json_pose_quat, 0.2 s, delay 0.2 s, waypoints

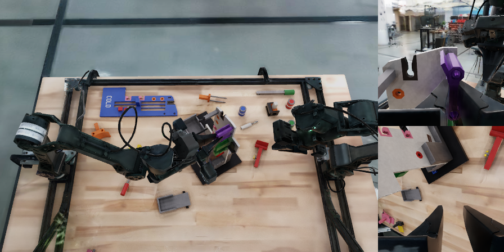R 9 -236 219, 2 58 -82, -3 -82 -58, 19. L 17 -59 275, 50 -86 -1, -86 -50 2, 7. Camera -310 11 1041, 43 1 -90, 0 -100 -1
{"right": {"position": [0.009, -0.236, 0.219], "rotation": [0.303, -0.953, 0.019, -0.005], "gripper": 0.019}, "left": {"position": [0.017, -0.059, 0.275], "rotation": [0.358, 0.618, -0.348, 0.608], "gripper": 0.007}}

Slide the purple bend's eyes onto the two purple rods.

{"right": {"position": [0.010, -0.236, 0.219], "rotation": [0.304, -0.952, 0.021, -0.006], "gripper": 0.020}, "left": {"position": [0.020, -0.064, 0.275], "rotation": [0.356, 0.614, -0.351, 0.610], "gripper": 0.000}}
